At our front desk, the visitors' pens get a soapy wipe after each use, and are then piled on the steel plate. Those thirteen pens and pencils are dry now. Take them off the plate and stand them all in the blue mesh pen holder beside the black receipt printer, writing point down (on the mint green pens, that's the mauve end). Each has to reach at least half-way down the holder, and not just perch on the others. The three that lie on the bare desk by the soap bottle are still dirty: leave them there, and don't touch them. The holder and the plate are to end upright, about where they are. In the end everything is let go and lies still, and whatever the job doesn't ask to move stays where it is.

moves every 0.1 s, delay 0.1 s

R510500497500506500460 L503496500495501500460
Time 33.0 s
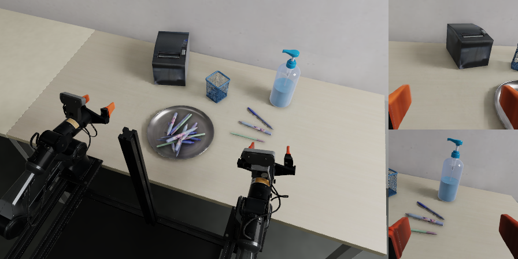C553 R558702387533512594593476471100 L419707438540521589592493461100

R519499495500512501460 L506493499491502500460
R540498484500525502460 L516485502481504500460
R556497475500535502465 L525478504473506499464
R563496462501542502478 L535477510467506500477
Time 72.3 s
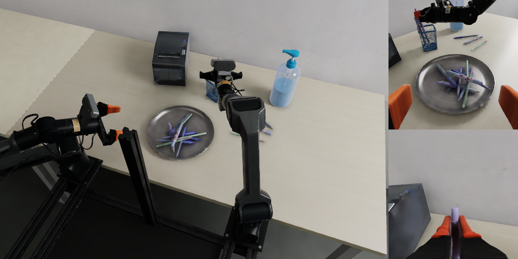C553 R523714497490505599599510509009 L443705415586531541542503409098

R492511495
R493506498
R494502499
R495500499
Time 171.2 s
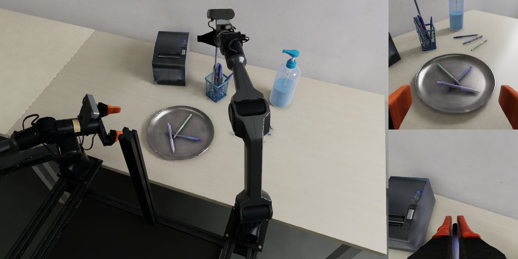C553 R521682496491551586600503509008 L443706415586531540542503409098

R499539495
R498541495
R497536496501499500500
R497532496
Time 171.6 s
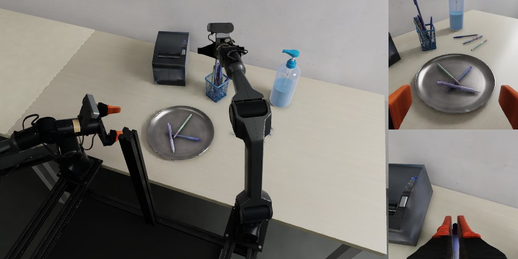C553 R521696494491552585600504508008 L443706415586531540542503409098

R497527496
R497525496
R497522497
R497521497
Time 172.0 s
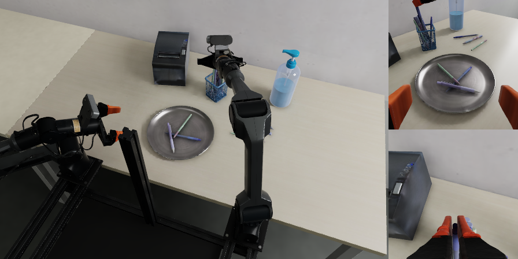C553 R521705492491551586600504509008 L443706415586531540542503409098

R498521497
R498522497
R498517499
R498512500
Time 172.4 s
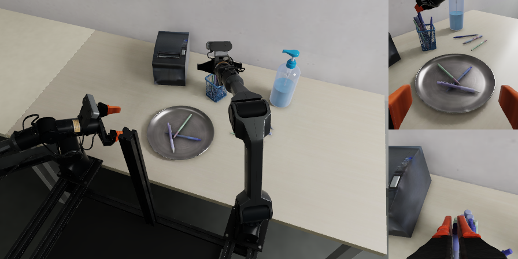C553 R521709491491549586600504508008 L443706415586531540542503409098

R498509500
R498508500
R498508500
R498509500
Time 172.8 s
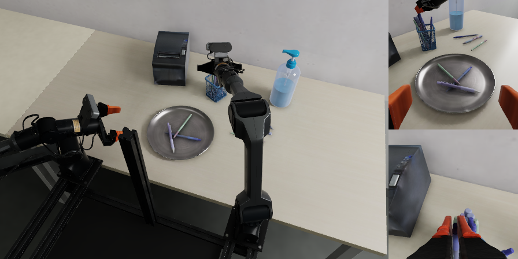C553 R521711491491549587600504508008 L443706415586531540542503409098

R498508500
R499505500
R500502500
hold
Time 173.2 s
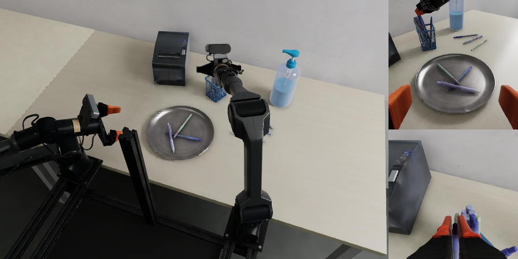C553 R520713491490550586600504509008 L443706415586531540542503409098

hold
R500500500500500500514
R500500500500500500509
hold
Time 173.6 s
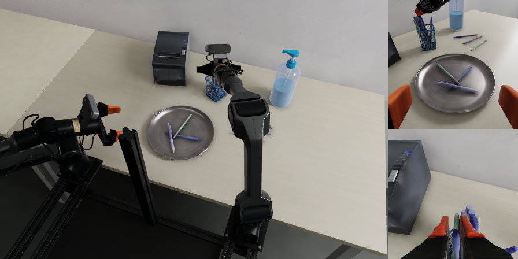C553 R520713491490550586600504509014 L443706415586531540542503409098

hold
hold
hold
hold
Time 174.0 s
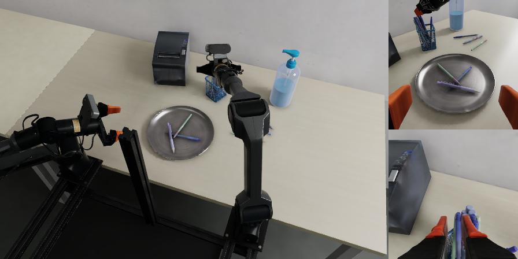C553 R520713491490550586600504509018 L443706415586531540542503409098

R501497497
R501494495
R500486486
R500476479499500500500
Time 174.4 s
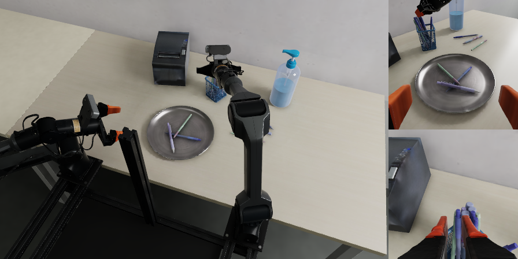C553 R520713490491551585600504509018 L443706415586531540542503409098

R487483474494498501513
R475495472489497502513
R460516468482495502506
R451530464477494501500
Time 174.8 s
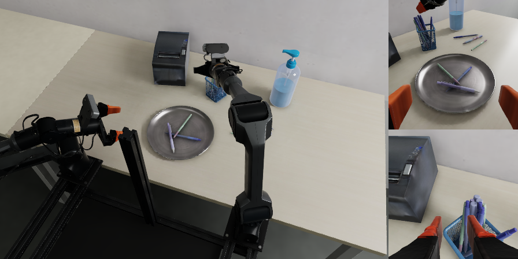C553 R516709482488556582599505511030 L443706415586531540542503409098

R448533460474494500500
R448532458473495500500
R451531454473496498500
R454530449473496497500
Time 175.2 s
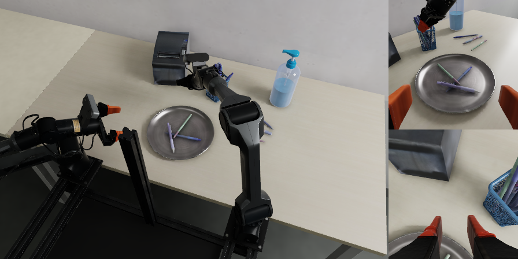C553 R498720469484577562598507517030 L443706415586531540542503409098

R458527444472497495500
R461524440472497494500
R467519437473497492500
R471516436474497490500
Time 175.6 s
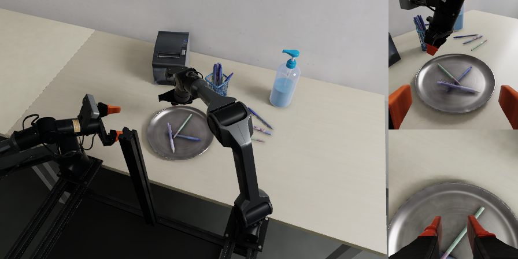C553 R486728453486591540598506520030 L443706415586531540542503409098

R479510447479498491500
R486506459484499493500
R493502476491500496500
R498500489495501499500
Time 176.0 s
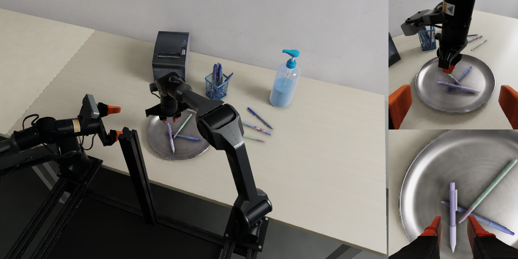C553 R477732435495598517597501523030 L443706415586531540542503409098

R500498496
R500498497
R500498498
R500498498
R500498498
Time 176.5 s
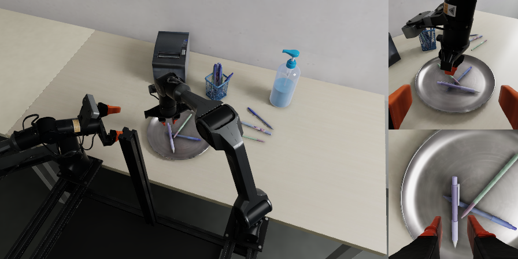C553 R476732433496599515597500523030 L443706415586531540542503409098

hold
hold
hold
hold
